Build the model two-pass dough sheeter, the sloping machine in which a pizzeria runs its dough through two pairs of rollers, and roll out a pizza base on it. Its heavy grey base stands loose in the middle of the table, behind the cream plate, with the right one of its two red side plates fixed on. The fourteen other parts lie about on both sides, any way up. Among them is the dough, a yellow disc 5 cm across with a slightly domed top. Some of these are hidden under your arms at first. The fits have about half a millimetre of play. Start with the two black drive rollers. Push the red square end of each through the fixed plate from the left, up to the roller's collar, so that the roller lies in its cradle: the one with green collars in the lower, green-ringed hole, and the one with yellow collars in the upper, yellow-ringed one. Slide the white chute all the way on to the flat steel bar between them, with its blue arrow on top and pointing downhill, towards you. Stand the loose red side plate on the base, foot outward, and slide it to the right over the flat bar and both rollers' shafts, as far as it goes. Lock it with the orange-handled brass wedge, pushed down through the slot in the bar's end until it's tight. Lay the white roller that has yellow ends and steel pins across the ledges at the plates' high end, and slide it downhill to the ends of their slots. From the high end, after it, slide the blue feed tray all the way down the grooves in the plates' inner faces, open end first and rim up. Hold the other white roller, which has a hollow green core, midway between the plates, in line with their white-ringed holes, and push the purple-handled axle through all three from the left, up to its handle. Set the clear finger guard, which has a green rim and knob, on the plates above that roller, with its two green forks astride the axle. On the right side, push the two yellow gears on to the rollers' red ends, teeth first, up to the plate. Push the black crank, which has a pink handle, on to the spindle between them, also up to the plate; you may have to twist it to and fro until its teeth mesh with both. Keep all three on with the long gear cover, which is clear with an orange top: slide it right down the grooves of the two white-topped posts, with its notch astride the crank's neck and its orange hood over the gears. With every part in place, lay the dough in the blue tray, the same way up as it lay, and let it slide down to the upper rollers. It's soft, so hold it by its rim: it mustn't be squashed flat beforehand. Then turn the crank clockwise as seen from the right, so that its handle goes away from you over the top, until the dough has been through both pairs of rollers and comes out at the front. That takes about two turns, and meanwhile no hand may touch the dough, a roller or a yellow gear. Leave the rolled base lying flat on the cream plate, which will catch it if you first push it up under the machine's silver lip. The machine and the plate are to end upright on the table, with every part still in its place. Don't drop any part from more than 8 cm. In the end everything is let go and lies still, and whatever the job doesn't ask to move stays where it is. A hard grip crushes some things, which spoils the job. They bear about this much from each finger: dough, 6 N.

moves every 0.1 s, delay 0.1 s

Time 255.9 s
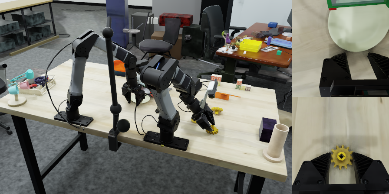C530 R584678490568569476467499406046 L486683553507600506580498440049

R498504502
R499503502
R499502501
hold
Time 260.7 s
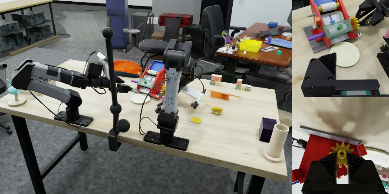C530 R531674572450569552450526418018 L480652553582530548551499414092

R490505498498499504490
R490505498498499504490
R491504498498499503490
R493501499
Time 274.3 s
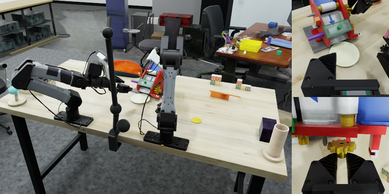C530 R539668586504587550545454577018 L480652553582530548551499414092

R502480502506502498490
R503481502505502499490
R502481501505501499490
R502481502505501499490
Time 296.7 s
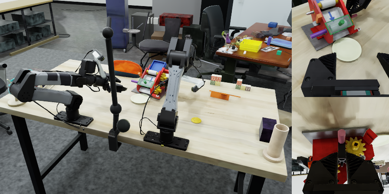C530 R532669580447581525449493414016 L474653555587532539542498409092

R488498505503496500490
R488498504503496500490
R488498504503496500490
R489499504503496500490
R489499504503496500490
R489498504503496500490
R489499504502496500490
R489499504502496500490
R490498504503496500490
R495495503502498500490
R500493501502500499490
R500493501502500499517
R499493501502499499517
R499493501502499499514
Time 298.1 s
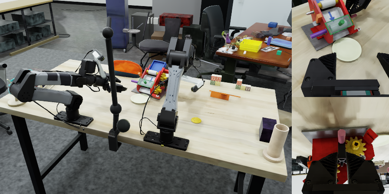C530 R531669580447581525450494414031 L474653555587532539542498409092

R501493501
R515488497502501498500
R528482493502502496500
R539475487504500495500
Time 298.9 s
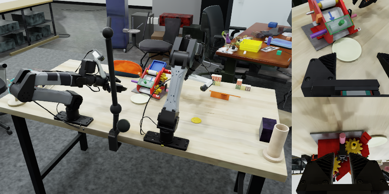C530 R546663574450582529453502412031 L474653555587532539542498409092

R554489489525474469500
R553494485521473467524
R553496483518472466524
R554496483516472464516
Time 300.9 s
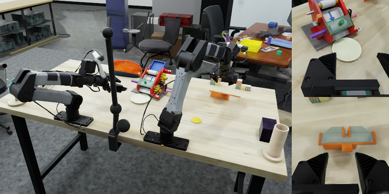C530 R613659567525581554590502456059 L474653555587532539542498409092

R506525491494500500500
R505516491495501499500
R506512492496501499500
R506512492496502499500
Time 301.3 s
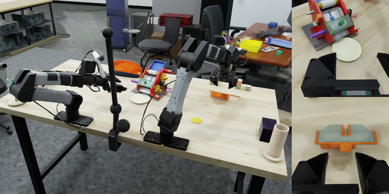C530 R613662567524582552590501457059 L474653555587532539542498409092

R505512492496502499500
R505511492496502500500
R504509494
R503505496
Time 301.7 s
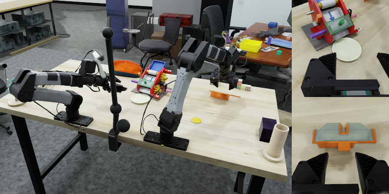C530 R614664566525583550590499456059 L474653555587532539542498409092

R502501497
hold
hold
hold
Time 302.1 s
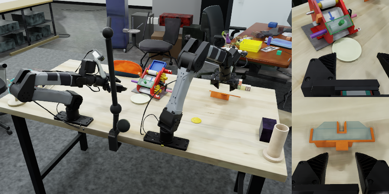C530 R614665565526584549589499455059 L474653555587532539542498409092

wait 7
R500498501
R500498501
R500498501
R500498501
R500498501
R502507504501499500500
R504515507502500499500
R505525509
R501536508
R497537505498499503500
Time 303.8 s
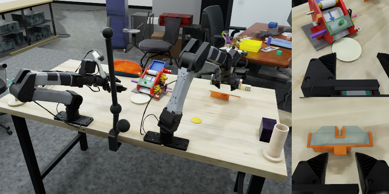C530 R617668568528581551589497455059 L474653555587532539542498409092

R497531505498499503500
R497519504
R497511503
R496507503
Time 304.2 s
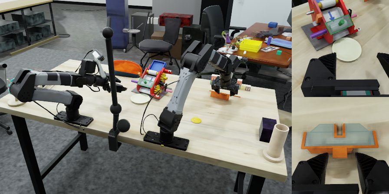C530 R617675568526583549589498455059 L474653555587532539542498409092

R496506503
R496507503
R497507503
R496507501
R496506501
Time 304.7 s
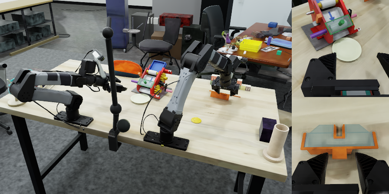C530 R617675568527583550589498455059 L474653555587532539542498409092

R497504501
R498501502
R498500502
R498500502
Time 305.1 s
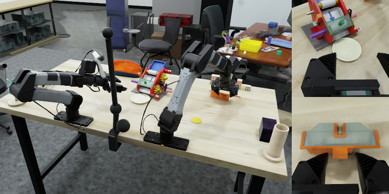C530 R617676568526583549590498455059 L474653555587532539542498409092

hold
hold
hold
hold
R500500500500500500460
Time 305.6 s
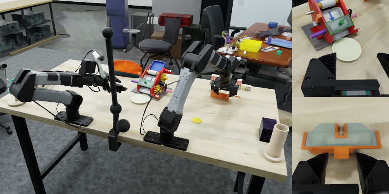C530 R617676568526583550590498456059 L474653555587532539542498409092

R500500500500500500460
R500500500500500500461
R501500499500500500470
R500500500500500500469
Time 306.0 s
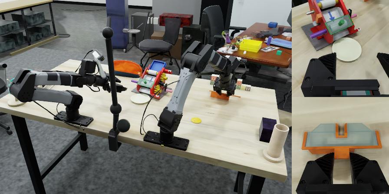C530 R616676568526583550590499456032 L474653555587532539542498409092

R500500500500500500469
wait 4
R499482502502501500490
R498465504504501500490
R487455501506504505490
R476445500509508508490
R462437500514514513490
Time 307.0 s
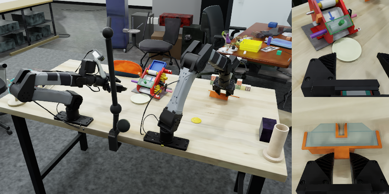C530 R612674566521586547588505452032 L474653555587532539542498409092

R452431500518519517490
R442432496519523522490
R438437495519526526490
R435444492518528529490
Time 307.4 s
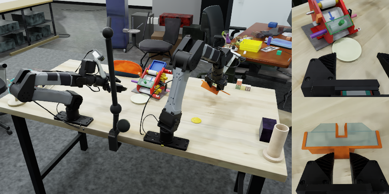C530 R595660564514583555573529438032 L474653555587532539542498409092

R433450491516528531490
R433453490514528533490
R433454490513528534490
R433457490511527535490
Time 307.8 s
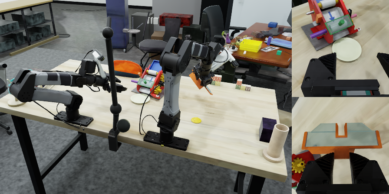C530 R573650561504579561540554426032 L474653555587532539542498409092

R432460490510527536490
R433466493507527536490
R434471495504527536490
R438478500502526534490
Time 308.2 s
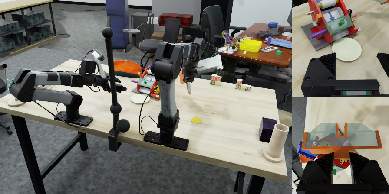C530 R550643559491575565501566425032 L474653555587532539542498409092

R442483503501524532490
R452490506500522527490
R461493509500521523490
R478499512500517514490
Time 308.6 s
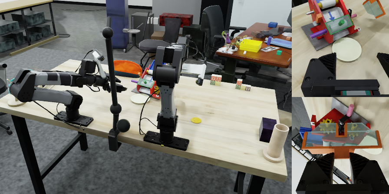C530 R529643562479573565469558425032 L474653555587532539542498409092

R491503515501513507490
R501505516502509502490
R503510514500506500490
R503507510500504499490
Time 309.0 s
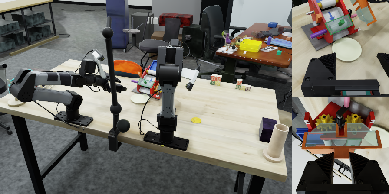C530 R524647566478572566459555427032 L474653555587532539542498409092

R503503509502503498490
R503498508503503497490
R503497506503502497490
R504495504502502497490
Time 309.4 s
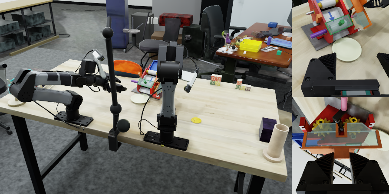C530 R523650569478572566458554427032 L474653555587532539542498409092

R506493503503502497490
R506491503503502497490
R506491503503502497490
R505491503503502497490
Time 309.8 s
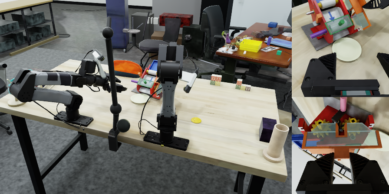C530 R524651569479572566457554427032 L474653555587532539542498409092

R505491503503502497490
R504491503503501497490
R503491502503501498490
R502491502503501499490
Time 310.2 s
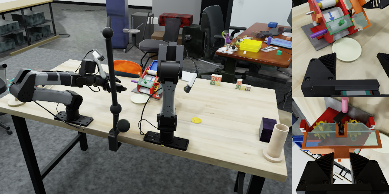C530 R525651569481573566457554428032 L474653555587532539542498409092

R501491502
R500492501
R499495501
R499496501
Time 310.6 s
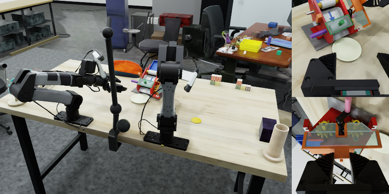C530 R525650569482572568457556429032 L474653555587532539542498409092

R499497501
R499497501
R499497501
R499498501
R499498501
R499498501
R499498501
R499498501
R499498501
R500498501
R500498501
R500498501
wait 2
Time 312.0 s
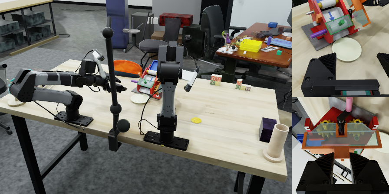C530 R525649569482571568457557430032 L474653555587532539542498409092

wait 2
R499502501
R498503503500499500490
R497504504
R496507505
R497509505
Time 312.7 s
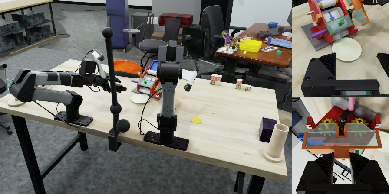C530 R525648571482570570458558431032 L474653555587532539542498409092

R498512504497499500490
R499515504496499500490
R498515504496499500490
R498514504497499500490
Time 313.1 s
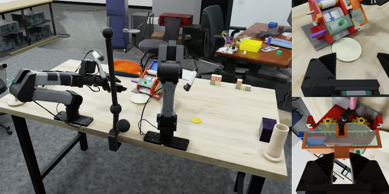C530 R524649572482570569458558430032 L474653555587532539542498409092

R498514504497499501490
R499514503496500500490
R499515501496500500490
R500515500496500500490
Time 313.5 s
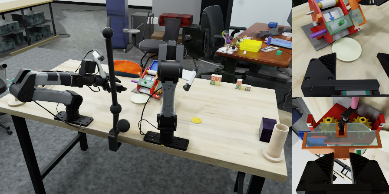C530 R524648573481569570459559431032 L474653555587532539542498409092

R500515500496500500490
R501515499495500500490
R501516499495501500490
R501515499496501500490
R501515498496501500490
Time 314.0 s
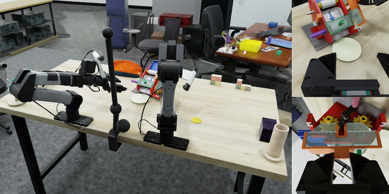C530 R523648573480569570459559430032 L474653555587532539542498409092

R502515498495501500490
R502515497496501500490
R502515497496501499490
R503515497496501499490
R503515497496501499490
R499504495497501499490
R496493493499501499490
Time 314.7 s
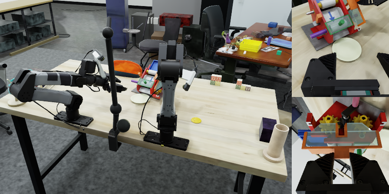C530 R523648573479569570459558430032 L474653555587532539542498409092

R499493489497502498490
R504490488498504497490
R507487491500504496490
R508488493502504496490
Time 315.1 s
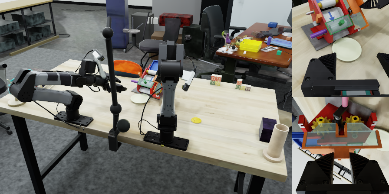C530 R522650570481573565459554427032 L474653555587532539542498409092

R508490498503503497490
R508493501503503498490
R507496502502502498490
R507499503502502498490
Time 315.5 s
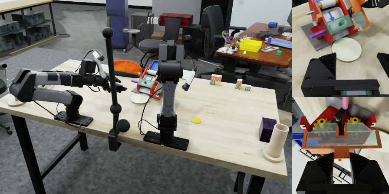C530 R523650570482573566458555428032 L474653555587532539542498409092

R507501503
R507504502
R507507501
R507508500
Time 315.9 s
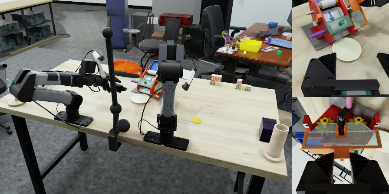C530 R523649572483572567459557429032 L474653555587532539542498409092

R507509499
R507509499
R507510498
R508511498
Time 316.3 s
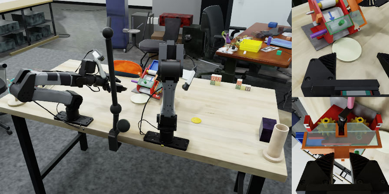C530 R523649572482571568459557429032 L474653555587532539542498409092

R508511498
R508511498
R508511498
R508511497
R508511497
R508511497
R508511497
